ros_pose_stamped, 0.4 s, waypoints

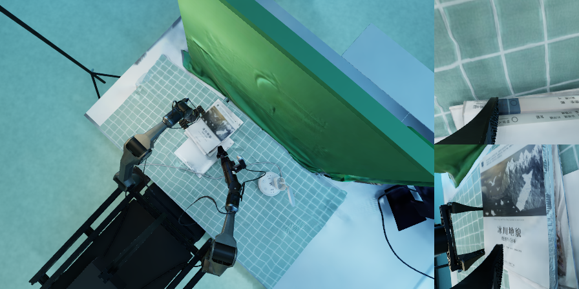R 444 24 95, 43 68 -59, -14 -60 -79, 99. L 479 277 45, 9 -8 -99, 98 -17 10, 100. Camera 385 22 1096, 7 6 -100, 67 -74 0
right_pose: {position: {x: 0.4435, y: 0.0242, z: 0.0949}, orientation: {x: -0.878, y: 0.159, z: -0.167, w: 0.420}}
right_gripper: {position: 0.0993}
left_pose: {position: {x: 0.4790, y: 0.2774, z: 0.0445}, orientation: {x: 0.763, y: 0.643, z: 0.011, w: 0.059}}
left_gripper: {position: 0.0997}

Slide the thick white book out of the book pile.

right_pose: {position: {x: 0.4432, y: 0.0304, z: 0.0940}, orientation: {x: -0.876, y: 0.157, z: -0.162, w: 0.426}}
right_gripper: {position: 0.0995}
left_pose: {position: {x: 0.4526, y: 0.2338, z: 0.0292}, orientation: {x: 0.775, y: 0.631, z: -0.025, w: 0.037}}
left_gripper: {position: 0.0998}
